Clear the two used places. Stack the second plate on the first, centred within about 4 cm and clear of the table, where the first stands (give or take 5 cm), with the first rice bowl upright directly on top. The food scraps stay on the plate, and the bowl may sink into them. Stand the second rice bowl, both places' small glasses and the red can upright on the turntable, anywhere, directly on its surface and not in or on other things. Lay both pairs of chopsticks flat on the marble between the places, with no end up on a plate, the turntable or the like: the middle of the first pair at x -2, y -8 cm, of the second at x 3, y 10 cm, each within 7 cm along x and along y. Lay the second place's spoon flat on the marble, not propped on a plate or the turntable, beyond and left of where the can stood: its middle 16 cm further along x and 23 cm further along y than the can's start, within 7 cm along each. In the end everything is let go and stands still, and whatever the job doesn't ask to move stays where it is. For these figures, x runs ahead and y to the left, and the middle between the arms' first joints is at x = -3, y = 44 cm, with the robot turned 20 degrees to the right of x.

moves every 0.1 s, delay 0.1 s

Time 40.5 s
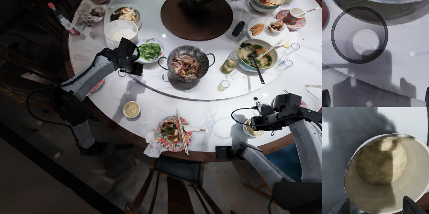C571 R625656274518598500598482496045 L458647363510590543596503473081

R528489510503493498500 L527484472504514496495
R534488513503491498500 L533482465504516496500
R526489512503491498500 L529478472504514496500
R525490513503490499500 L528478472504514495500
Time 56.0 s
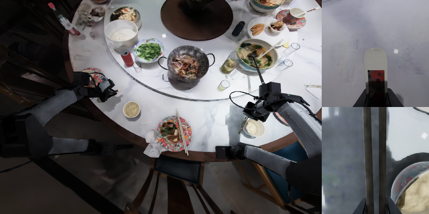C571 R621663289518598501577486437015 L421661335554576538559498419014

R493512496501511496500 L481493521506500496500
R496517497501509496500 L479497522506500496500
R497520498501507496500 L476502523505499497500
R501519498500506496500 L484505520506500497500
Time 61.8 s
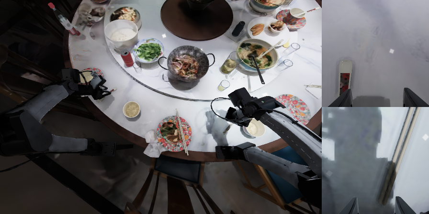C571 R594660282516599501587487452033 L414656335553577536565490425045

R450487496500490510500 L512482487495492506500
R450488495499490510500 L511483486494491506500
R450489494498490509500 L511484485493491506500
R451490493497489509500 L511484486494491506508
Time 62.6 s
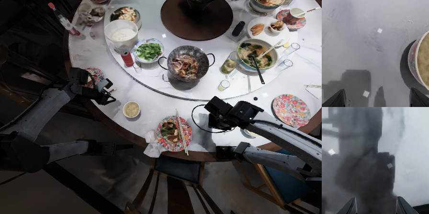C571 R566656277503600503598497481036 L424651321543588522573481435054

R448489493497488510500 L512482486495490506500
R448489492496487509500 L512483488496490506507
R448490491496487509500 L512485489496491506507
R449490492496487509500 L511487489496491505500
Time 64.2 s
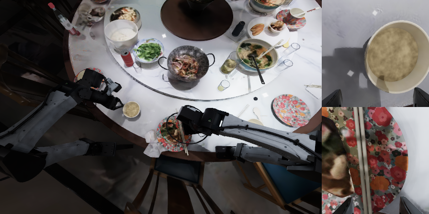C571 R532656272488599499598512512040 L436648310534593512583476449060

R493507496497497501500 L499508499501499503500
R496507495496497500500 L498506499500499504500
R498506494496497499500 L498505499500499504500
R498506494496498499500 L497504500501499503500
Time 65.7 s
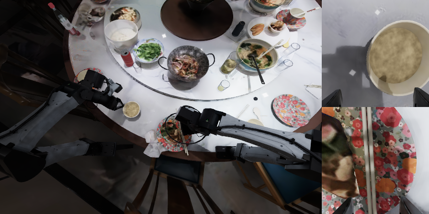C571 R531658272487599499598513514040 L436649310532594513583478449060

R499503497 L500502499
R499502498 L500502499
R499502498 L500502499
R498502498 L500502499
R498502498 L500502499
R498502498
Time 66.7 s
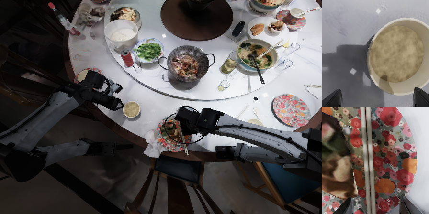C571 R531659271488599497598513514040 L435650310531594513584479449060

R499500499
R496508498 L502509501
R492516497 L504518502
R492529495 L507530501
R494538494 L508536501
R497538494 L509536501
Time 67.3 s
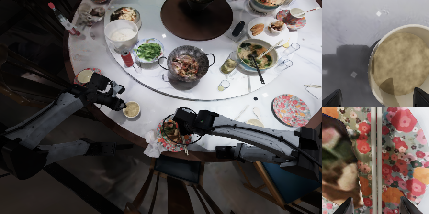C571 R528664271486599498598514516040 L438657312532594514583479448060

R499534495 L508533500
R500527495 L506525500
R500521496 L504519500
R501513496498501499495 L502510500500499500495
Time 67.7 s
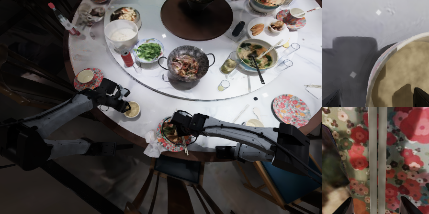C571 R527674271487599497598514516040 L441667312532594513583479449060

R501507497499501500495 L501504500500499500495
R501504497499501500490 L500500499500499500490
R500503497499500500490 L500499501500499500490
R500502497499500500490 L500499501500500500490
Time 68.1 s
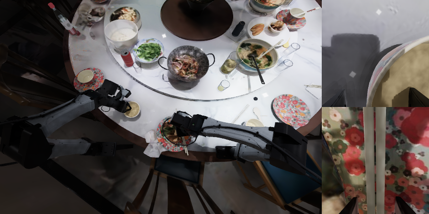C571 R527676271487599497598513516029 L441669312531594513584479449050

R500502497499500500490 L500499501500500500490
R500502498498501500490 L500499501500500500490
R500502498498501500490 L500499501500500500490
R500502498499501500492 L500499501500500500490
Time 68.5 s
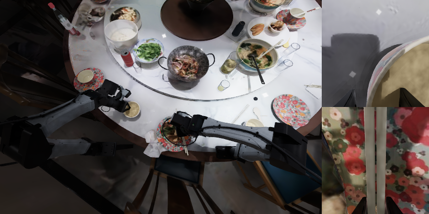C571 R527677270487599497598513516015 L441669312531594513584479449035

R500502498499500500493 L500499501500500500490
R500502498499500500495 L500499501500500500490
R500502498499500500495 L500499501500500500490
R500502498499500500505 L500499501500500500490
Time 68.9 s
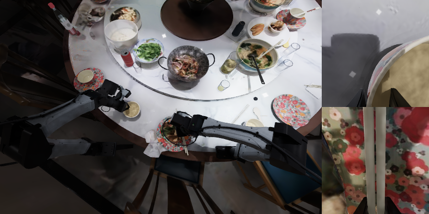C571 R527677270487599497598513515014 L441669312531594513584479449020

R500502498 L500499501500500500491
R500502498 L500499501500500500493
R501502498 L500498501500500500495
R501502498 L501498501500500500495
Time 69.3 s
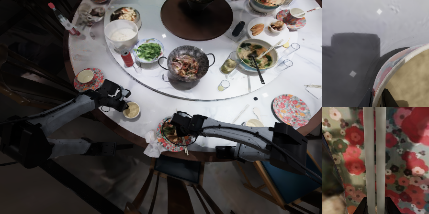C571 R527677270487599497598513515014 L441670312531594513584480450008

R501502498 L501498501501500499495
R501502498 L501498501501500499495
R501502498 L501498501500500499495
R501494498 L501488501500500499505
R501486498 L501478501
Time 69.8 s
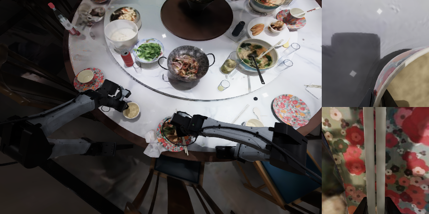C571 R527677270487599497598514515014 L441670312531594513584480450007

R500469499 L503458505
R497452501 L507438512506500497500
R500443510502496505500 L517434531509493495500
R507441518504491508500 L525440545510487495500
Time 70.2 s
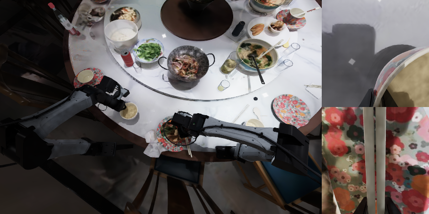C571 R531671268494600493599507516014 L439661310527596507585480451007

R519460521504487507500 L528461549507483495500
R524477525504485506500 L525482544502481497500
R527490521503483504500 L522493539500481498500
R535498516501482501500 L523491541502481498500
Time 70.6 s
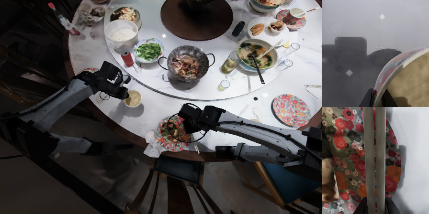C571 R537661274490599495596511525014 L447651324526595516591481463007

R538501515501481500500 L524488544504481497500
R536499515502481501500 L524487544504481497500
R535500515502481501500 L523487544504481497500
R535500515502480501500 L523488544504480497500
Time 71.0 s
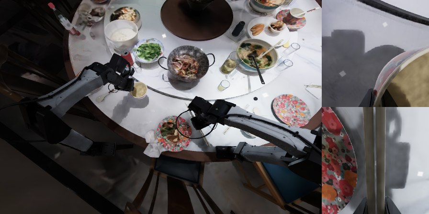C571 R548664279492599493592510539014 L453652336523595520596481480007

R535501515502481500500 L522488542503481498500
R530507512502483501500 L522490542503481498500
R525511510502485501500 L522491542503481498500
R521513509502487501500 L521491540504482498500
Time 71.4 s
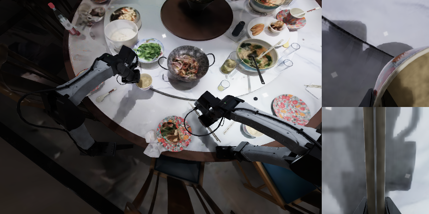C571 R559667282494599491585510552014 L460653349518595523598482497007

R513506508503490501500 L514490527504487498500
R508508506502493500500 L510496520504490497500
R505510505502496500500 L507500515504492498500
R505512504 L508503515504493498500
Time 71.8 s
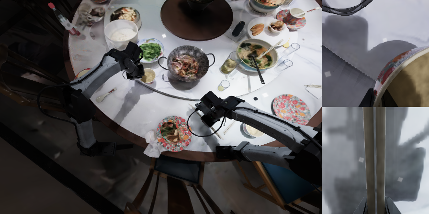C571 R562671284493599491580510560014 L463655356515596526598482510007

R506512503 L508503515504495498500
R506509503 L508499514504496497500
R506507503 L508495512505497497500
R505506504 L507494510505498497500
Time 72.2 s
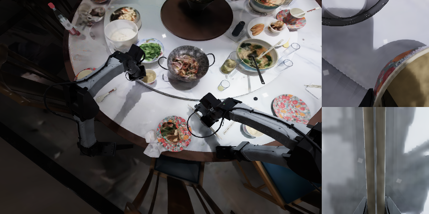C571 R562675284493599491579511561014 L464660358513596525597483514007

R505506504 L506495508505499498500
R505507504 L504499506503499498500
R505507503 L503502504
R505504504 L502503502
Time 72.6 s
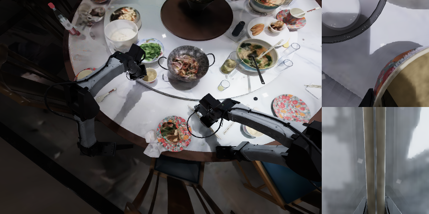C571 R562678284493599492579511561014 L465660360515595529597481515007

R505501503 L501503501
R504500504 L501501501
R504500504 L502499501
R504499504 L502499502
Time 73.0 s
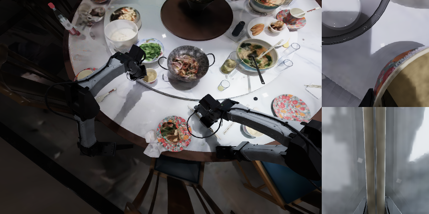C571 R563679284493599491579511561014 L465661360514595528597481515007

R504499504 L502499502
R504499504 L502498502
R504499504 L502498502
R504499504 L502498502
R504499504 L502498502
R504499504 L502498502
R502499503 L501499501
R501499502 L501498501
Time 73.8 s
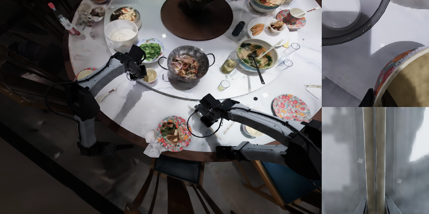C571 R563679284493599491579511560014 L465661360515595529597481515007

L501498501
L501498501
L501498501
L501498501
L501498501
L501498501
L501498501
L501498500
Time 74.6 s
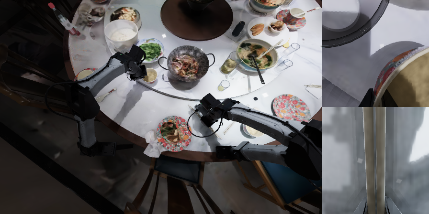C571 R563679284494599491579510560014 L465661360515595529597480515007

hold
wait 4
R499499501500500500516 L501498500501500500539
R499499501500500500516 L500498500501500500539
R499499502501500501509 L499498499500500501520
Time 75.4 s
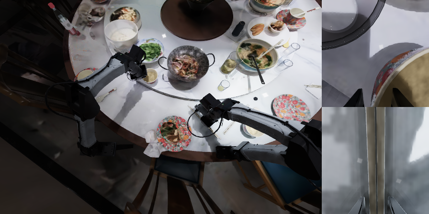C571 R564679284494599491579510560025 L466661360515594530597479515035

R499499502 L498499499
R499499501 L498499499
L498499499
R499488500 L498495499
R499477500 L498491499
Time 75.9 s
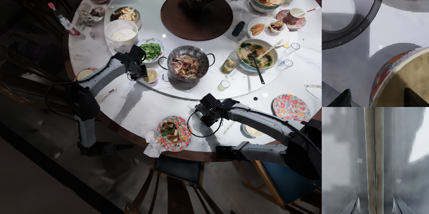C571 R564679284494599491579510560029 L466661360515594530597479515045

R494464502500501504500 L498484500
R490455505501502509500 L500476503
R489460505501502510500 L501477504
R484470500497504515500 L500472504
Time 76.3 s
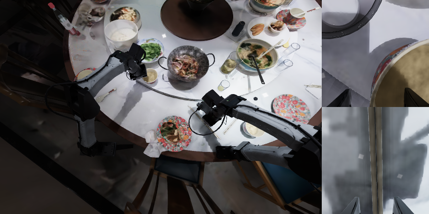C571 R564669284494599489580511559029 L466658359515595528597481515045

R479478495493506520500 L500467502
R476483492490508524500 L500460502
R473484491489508527500 L499461502
R472487490489509528500 L496465496
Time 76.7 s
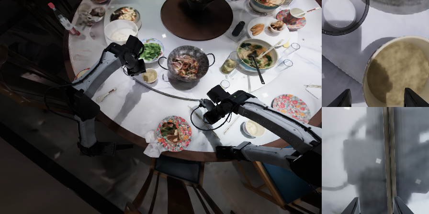C571 R561664284479596484582527551029 L465646359515595529597480515045

R472489487488509528500 L494467494
R473493484487509528500 L492472490
R475495481485509528500 L491471489
R475496481484509528505 L491472488
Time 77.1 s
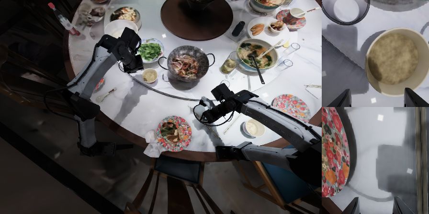C571 R554663284454586479576550541029 L464638356514595527597481516045

R476496481483509528505 L491466489504500498500
R477499481484508525500 L493466491505500498500
R481502482484507522500 L493472492504500498500
R484504482484506518500 L494481493
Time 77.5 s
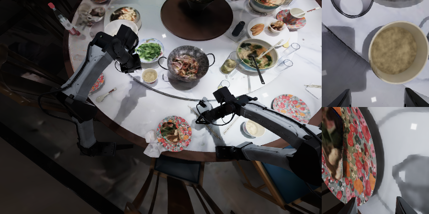C571 R548664282433571477565570529034 L462632353515595529597480515045

R489504484486504514500 L495487495
R493504485489503510500 L495490495
R495505487491502508500 L495490495
R496506488492502506500 L495490495
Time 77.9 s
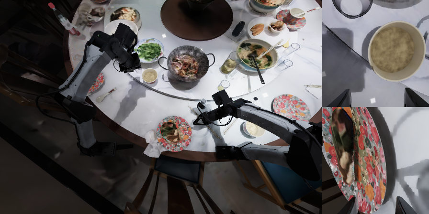C571 R545666280425561476557579522034 L462631353515594529597480515045

R497507489492501506500 L495490495
R497505489493501505500 L495490495
R498502489493501504500 L495490495
R498500489494501504500 L496491496
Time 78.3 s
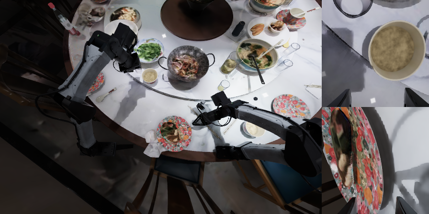C571 R544668280423559475556581519034 L461630352515594530597480515045

R498499489495500504500 L497496498
R499499489495500503500
R499499490495500503500 L499502500
R499499490495500503500 L499502501
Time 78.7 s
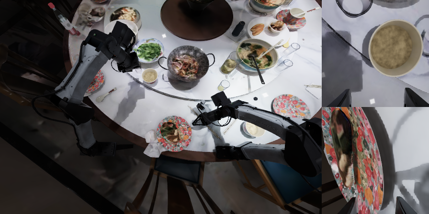C571 R544668280423559475555581519034 L461628352516594530597479515045

R499499490495500503500 L499501501
R499499490495500503500 L499501501
R499499490495500503500
R499499490495500503500
R499499491495500503500
